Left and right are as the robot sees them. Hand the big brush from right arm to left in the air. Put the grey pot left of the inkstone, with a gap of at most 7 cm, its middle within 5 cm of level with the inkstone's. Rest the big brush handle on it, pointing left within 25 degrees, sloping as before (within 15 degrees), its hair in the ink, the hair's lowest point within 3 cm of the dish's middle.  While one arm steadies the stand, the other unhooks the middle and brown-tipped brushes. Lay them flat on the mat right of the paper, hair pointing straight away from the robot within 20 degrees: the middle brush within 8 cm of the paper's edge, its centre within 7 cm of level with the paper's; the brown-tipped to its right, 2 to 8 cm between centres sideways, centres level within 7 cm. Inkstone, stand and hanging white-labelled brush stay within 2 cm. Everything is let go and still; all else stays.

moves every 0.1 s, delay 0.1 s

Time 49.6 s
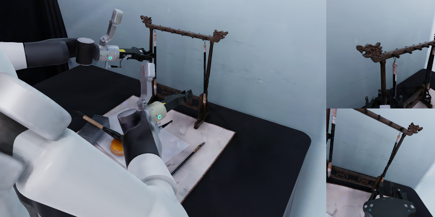C532 R523621465572502570568474431020e494611339 L490611518587521544544503410014e364588451

R514489526514516514500
R513491518509511509500
R507492514506507506500
R504496506503504503500
R501496503
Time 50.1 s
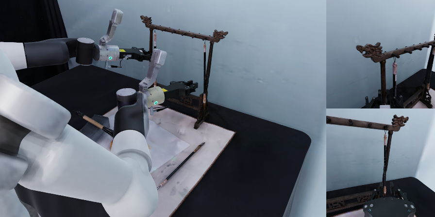C532 R528618472581504559559491420020e483612353 L490611518587521544544503410014e364588451

R501498501
hold
hold
R500498501
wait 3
R506500504
R512500508
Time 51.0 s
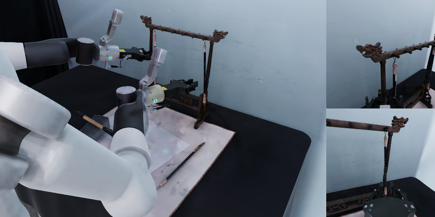C532 R529618473581504558558491419020e483610355 L490611518587521544544503410014e364588451

R517500512500499499500
R519500514
R516500511
R512498509
R510499508
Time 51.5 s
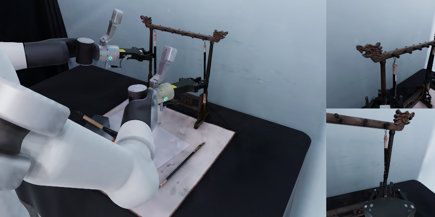C532 R537619478581504559559490420020e484606360 L490611518587521544544503410014e364588451

R510500508
R505500505500500500480e506491506
R501499502500500500480e507493503
R501497501500500498490
R501499500500500499495
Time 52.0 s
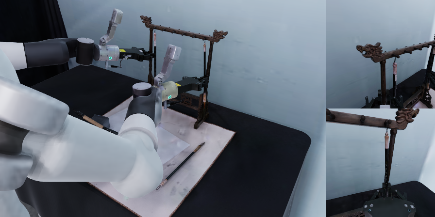C532 R539619480581504559559491420006e485604362 L490611518587521544544504410014e364588451

R501496500499500500495
R500492500499500500495
R501493499
R501497499
hold
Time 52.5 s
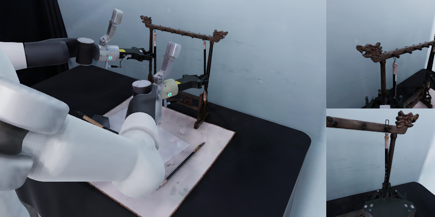C532 R539617480581504559559490420006e486604361 L490611518587521544544504410014e364588451

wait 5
R499503499
R498505498
R495505494
R493503491
R491502489
R491502487
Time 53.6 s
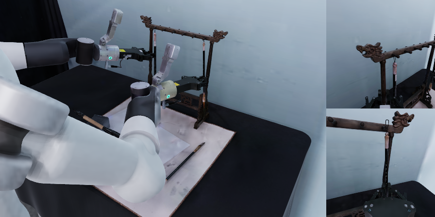C532 R537617477581504558558490419006e487605359 L490611518587521544544504410014e364588451

R494503492
R497503497
R498501500
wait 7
R499501498499498499495
R498501496498496497495
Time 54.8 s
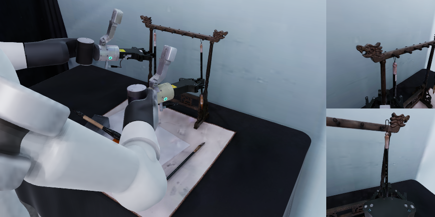C532 R535617475580504559559490420006e489607354 L490611518587521544544504410014e364588451

R497503489495492494495
R495504483492489492495
R493507474488484488495
R490508469485479484495
R492512463481474480495
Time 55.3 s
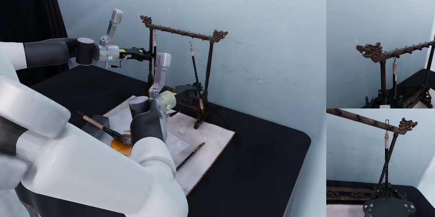C532 R529620465559503581575461447006e502604335 L490611518587521544544504410014e364588451

R493513463479471478495
R499513466480473479495 L500500499500500500514
R503509472482475480495 L500499499500500500512
R504507480485479482495 L500500500500500500509
R506506484487482485495
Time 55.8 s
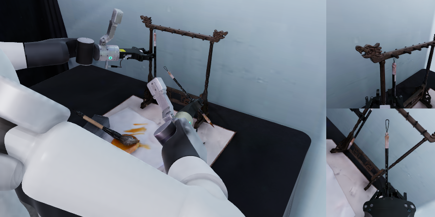C532 R526627452523517596569428496006e517590314 L491611517587520544544504410025e362588451

R504508485486480485495 L492499497
R507508482484478482495 L485496493
R509509479482475479495 L479496491
R510509478481472478495 L478495490
R512508478482473479495 L473495487
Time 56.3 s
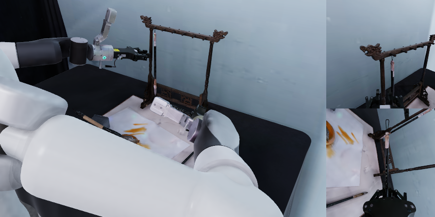C532 R526636440486549586527418551006e522577310 L482609513587520544544504410025e353587450

R511507480483475480495 L468493485
R509505484485479483495 L469494486
R506503488488481485495 L473495487
R505506486487479484495 L485497493
R505509483484477483495 L495499498
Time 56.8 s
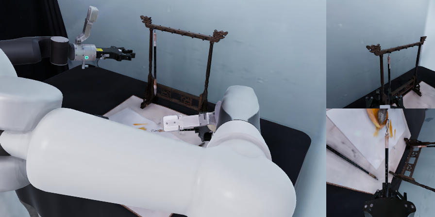C532 R529643429475577559477436573006e524571318 L471606508587521544544504410025e341586449

R503513483483474481495
R502517483481472479495e499498531
R498523486482474481495e497502531
R493525492486477484495
R493525493488482488495
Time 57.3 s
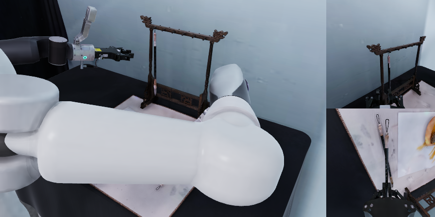C532 R529655420485596522429474565006e523570330 L471606508587521544544504410025e340585448

R494521495491487491495
R497518497494491494495
R497517498496494496495
R498517499498498498495
R498517500e498500506
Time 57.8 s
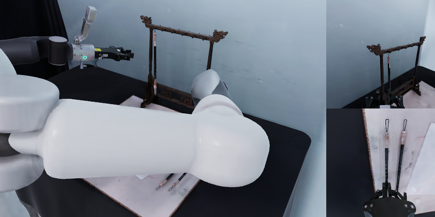C532 R527663418492599513420486558006e522572337 L471606508587521544544504410025e340585448

R499510500500500500515e500496504
R502501500500500500515
R502497502501500500512
R502498501
R501498501
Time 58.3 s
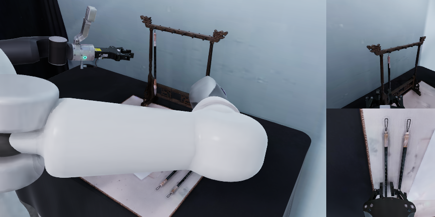C532 R527666418492599513420485558019e522572338 L471606508587521544544504410025e340585448

R501498501
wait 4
R500494500
R500488500
R500473501
R500461501
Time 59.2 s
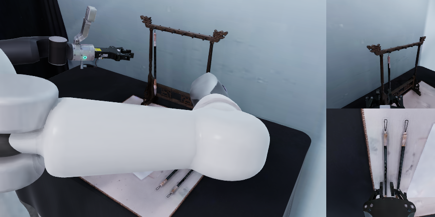C532 R527659418491599513420485558019e523568336 L471606508587521544544504410025e340585448

R502454502
R503453502
R502464502
R502474501e502481499
R501488500e501487500
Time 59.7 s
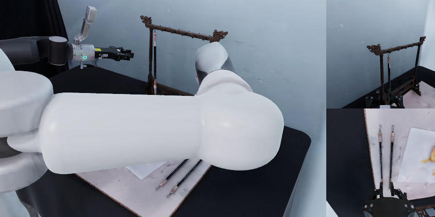C532 R527641418491599513420485558019e524560334 L471606508587521544544504410025e340585448

R502495501
hold
hold
hold
hold
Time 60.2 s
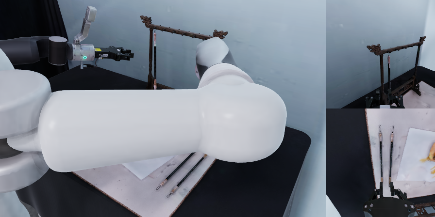C532 R527641418492599513420485558019e524558334 L471606508587521544544504410025e340585448

hold
hold
hold
hold
hold
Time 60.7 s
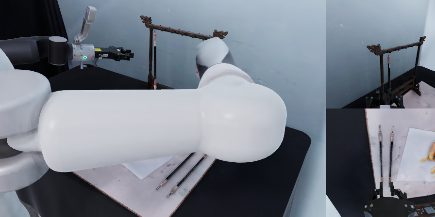C532 R527641418492599513420485558019e524558334 L471606508587521544544504410025e340585448

hold
hold
hold
hold
hold
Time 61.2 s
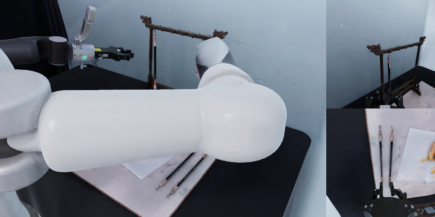C532 R527641418492599513420485558019e524558334 L471606508587521544544504410025e340585448

done
